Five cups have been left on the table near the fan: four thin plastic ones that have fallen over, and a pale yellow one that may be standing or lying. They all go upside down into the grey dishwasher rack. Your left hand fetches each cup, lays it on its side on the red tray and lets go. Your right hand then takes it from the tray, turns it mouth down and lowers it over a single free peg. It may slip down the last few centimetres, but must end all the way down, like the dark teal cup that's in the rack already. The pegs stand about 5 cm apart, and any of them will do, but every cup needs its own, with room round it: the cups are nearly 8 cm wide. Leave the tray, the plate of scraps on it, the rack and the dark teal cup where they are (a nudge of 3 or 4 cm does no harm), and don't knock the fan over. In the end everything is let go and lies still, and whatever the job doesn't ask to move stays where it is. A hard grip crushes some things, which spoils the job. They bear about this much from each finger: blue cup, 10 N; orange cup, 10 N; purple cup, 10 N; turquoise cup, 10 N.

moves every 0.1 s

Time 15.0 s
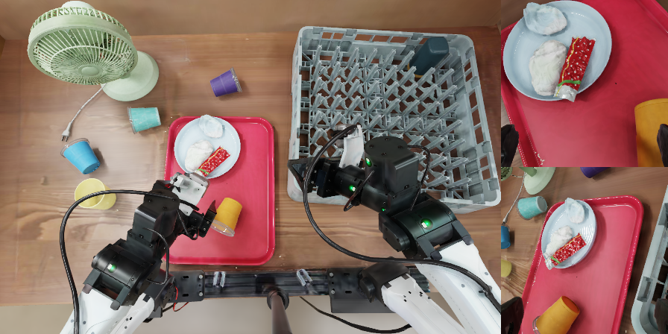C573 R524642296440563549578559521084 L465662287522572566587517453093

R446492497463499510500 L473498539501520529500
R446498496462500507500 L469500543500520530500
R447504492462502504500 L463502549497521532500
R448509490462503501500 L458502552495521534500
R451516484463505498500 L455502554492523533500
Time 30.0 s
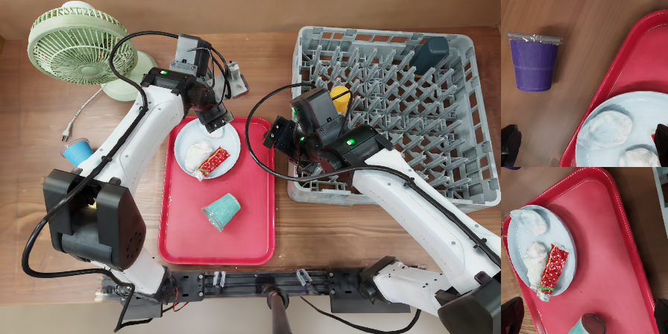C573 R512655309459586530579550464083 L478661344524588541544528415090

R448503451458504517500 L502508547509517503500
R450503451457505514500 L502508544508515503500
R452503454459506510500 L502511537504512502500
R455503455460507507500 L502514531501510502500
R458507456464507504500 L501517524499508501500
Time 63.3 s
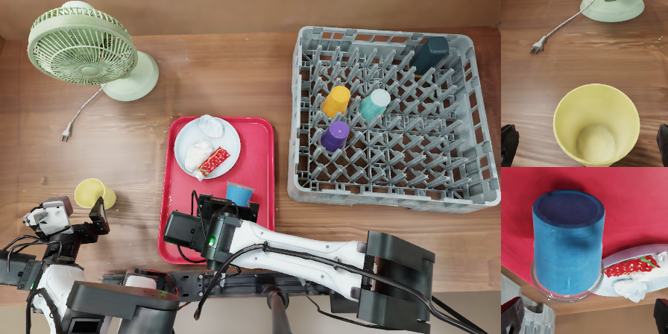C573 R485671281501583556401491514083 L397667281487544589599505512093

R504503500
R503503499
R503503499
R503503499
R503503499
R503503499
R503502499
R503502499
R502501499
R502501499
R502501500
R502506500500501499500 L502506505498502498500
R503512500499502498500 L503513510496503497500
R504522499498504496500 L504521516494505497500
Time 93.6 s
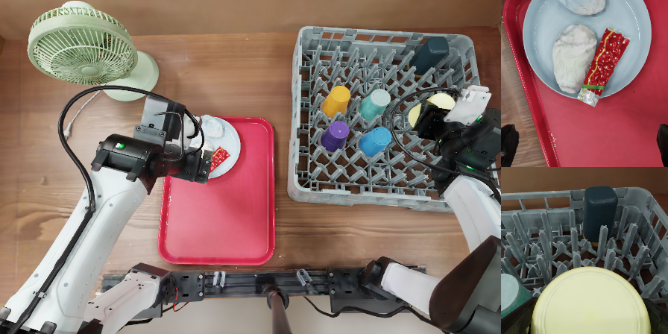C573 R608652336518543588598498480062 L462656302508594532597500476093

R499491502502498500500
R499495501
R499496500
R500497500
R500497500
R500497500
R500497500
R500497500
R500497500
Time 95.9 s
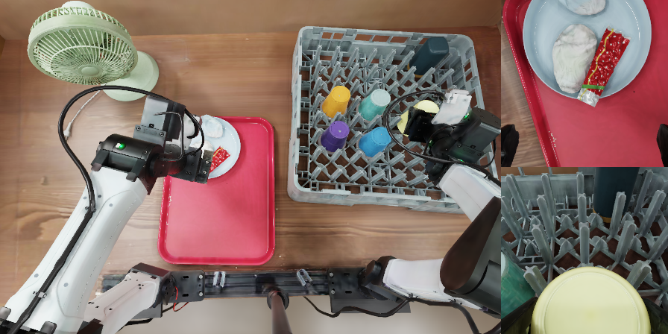C573 R608666338512552585599500486062 L462656302508594532597500476093

R502512500498501500500
R504508500499502501500
R503508499498502501511
R503508499498502501511
R503507499499502500507
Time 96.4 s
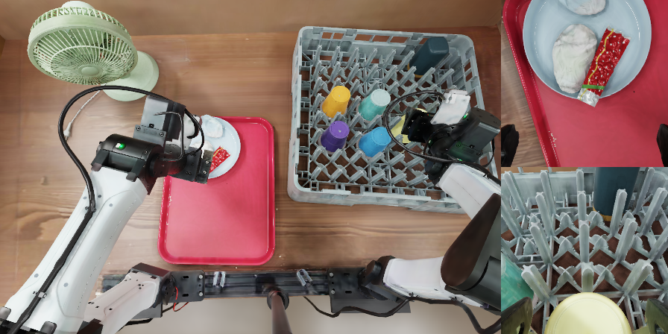C573 R608666339512552585599500486072 L462656302508594532597500476093

R503507499
R503508498498502501500
R503509498498502501500
R502494498501503500500
R501479497504503499500
R496459492506503499500
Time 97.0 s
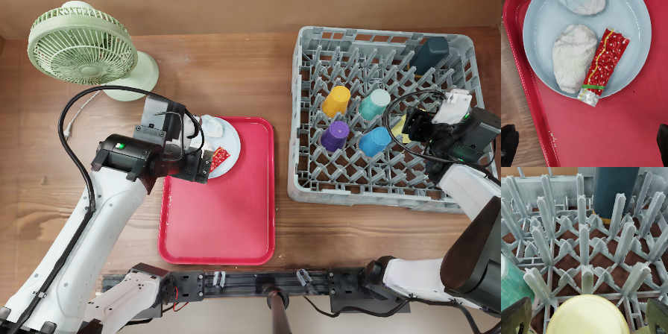C573 R608665339512551585599500486072 L462656302508594532597500476093

R492442488507503498500
R479442478503502500521
R467450471499500501521
R458465465495498502510
R458473463494498501500
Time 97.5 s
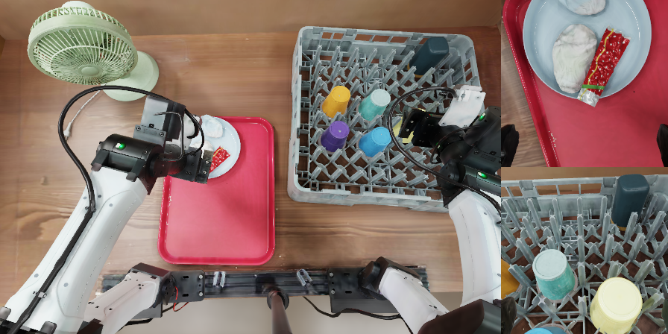C573 R597645328509553585599502489093 L462656302508594532597500476093

R462480465494499500500
R466483468494500499500
R472486473495501499500
R477488476496502499500
R483490478497503499500
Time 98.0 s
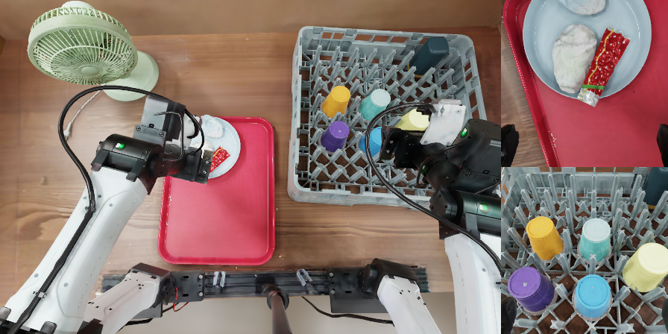C573 R578638312502561579600502497093 L462656302508594532597500476093

R486491479498504499500
R493497490499505499500
R498503501499505499500
R502506504498505499500
R503506503498504499500
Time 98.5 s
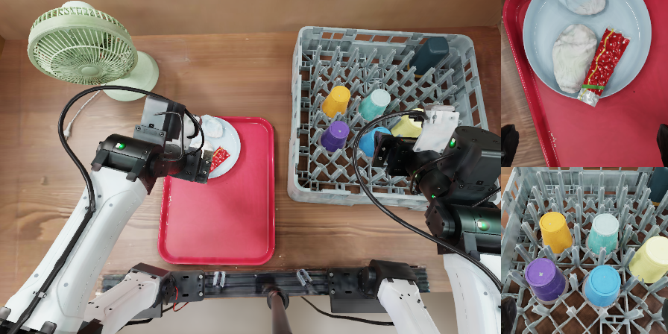C573 R574636309502562579600501496093 L462656302508594532597500476093

R504504502498504499500
R503503502499503499500
R503503502499503499500
R503504501
R503503501
R502503501
R502503501
R502503501
R503503501
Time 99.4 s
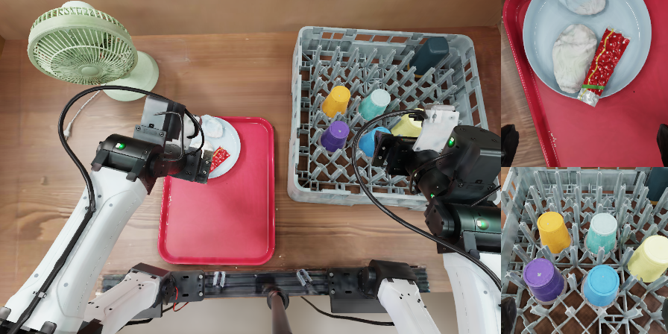C573 R575636309504562579600501495093 L462656302508594532597500476093

R503503501
R502503501
R502503501
R502503501
R502503501
R502503501
R502503501
R502503501
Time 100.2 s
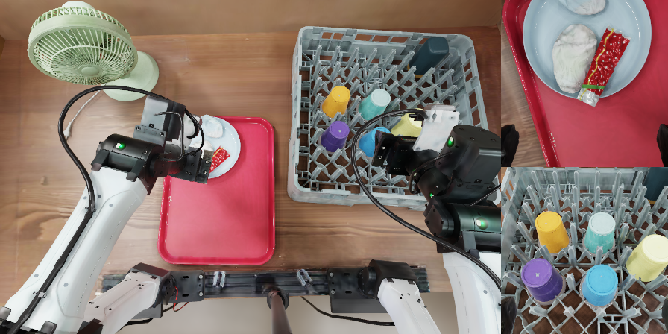C573 R575636309505562578600500494093 L462656302508594532597500476093

R501503501
R501502501
R501502501
R501502501
R501502501
R501502501
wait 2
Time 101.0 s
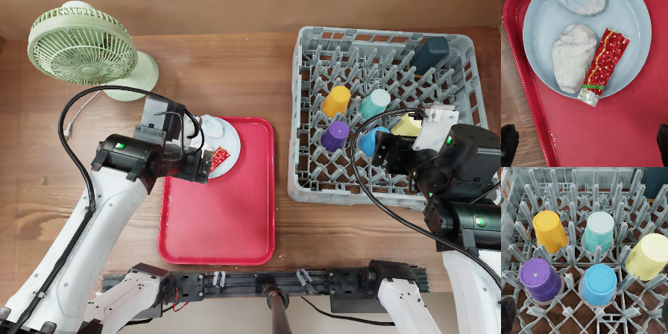C573 R575636309505563578600500493093 L462656302508594532597500476093

hold
hold
hold
hold
hold
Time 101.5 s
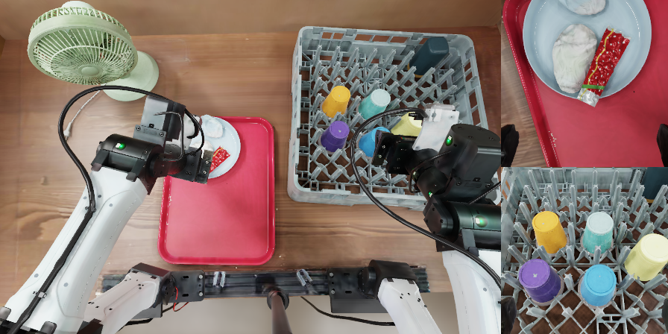C573 R575636309506562578600500493093 L462656302508594532597500476093

hold
hold
hold
hold
hold
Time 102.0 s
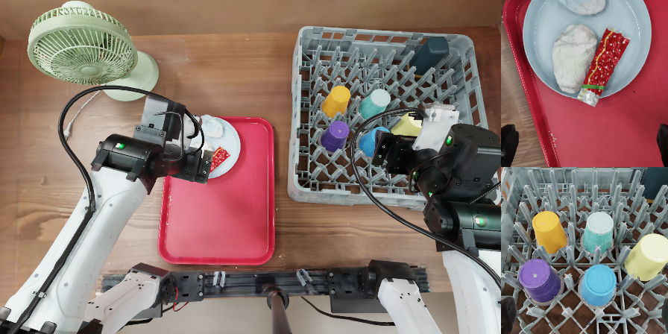C573 R575636309506562578600500493093 L462656302508594532597500476093

hold
hold
hold
hold
hold
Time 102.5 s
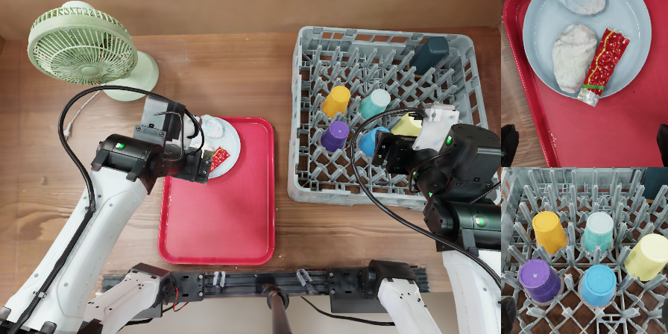C573 R575636309506562578600500493093 L462656302508594532597500476093

done
